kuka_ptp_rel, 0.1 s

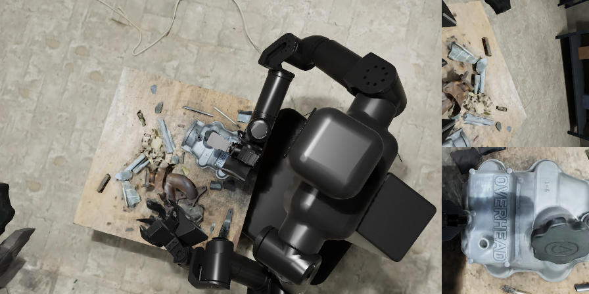R joints -49 -18 107 -107 -135 -7 -77, 207 43 59, 0 0 -100, 6 -100 0, 2. L joints 27 14 28 -153 -3 74 -44, 356 341 273, 78 -19 -59, -25 -97 -2, 105. Camera 224 165 1472, 5 -9 -100, -86 -52 0

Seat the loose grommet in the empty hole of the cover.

R: PTP_REL {A1 -2.03, A2 -1.24, A3 -0.99, A4 -1.37, A5 -1.11, A6 1.78, A7 -0.47}
R: GRIP(15.0)
